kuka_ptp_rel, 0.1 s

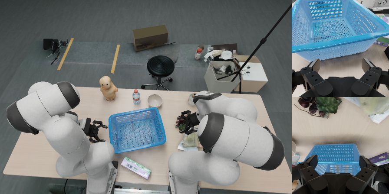R joints 2 -13 -23 -165 42 125 -16, 280 -221 138, -6 68 -73, -99 -11 -3, 85. L joints 22 8 18 -163 -48 116 128, 218 262 80, 1 -83 -56, -100 -1 0, 85. Camera -158 -36 1143, 54 4 -84, 5 -100 -1

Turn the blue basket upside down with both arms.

R: PTP_REL {A1 0.67, A2 3.61, A3 0.67, A4 0.66, A5 4.48, A6 -0.96, A7 -2.74}
